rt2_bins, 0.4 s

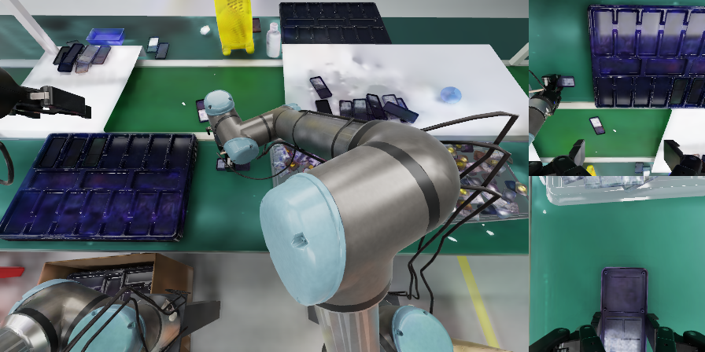R 515 118 17, 0 0 -100, -100 1 0, 52. L 374 370 436, 49 1 -87, -1 100 0, 88. Camera 77 2 762, 46 0 -89, 0 -100 0

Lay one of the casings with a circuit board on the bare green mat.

0 128 128 142 128 128 128 22 128 128 128 128 128 128 0
